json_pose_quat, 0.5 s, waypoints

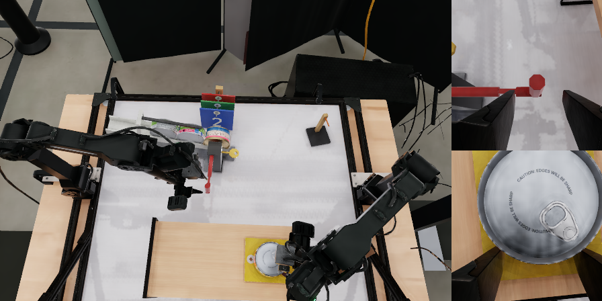R -222 -157 178, 4 32 -95, 99 -13 0, 54. L -25 76 199, -3 -61 -79, -100 7 -1, 36. Camera -303 12 1066, 40 -1 -92, 2 -100 1
{"right": {"position": [-0.222, -0.157, 0.178], "rotation": [0.109, -0.742, -0.650, -0.122], "gripper": 0.054}, "left": {"position": [-0.025, 0.076, 0.199], "rotation": [0.233, 0.644, -0.693, 0.224], "gripper": 0.036}}

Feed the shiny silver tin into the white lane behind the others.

{"right": {"position": [-0.214, -0.135, 0.174], "rotation": [0.111, -0.740, -0.653, -0.121], "gripper": 0.055}, "left": {"position": [-0.027, 0.089, 0.207], "rotation": [0.268, 0.538, -0.739, 0.305], "gripper": 0.041}}
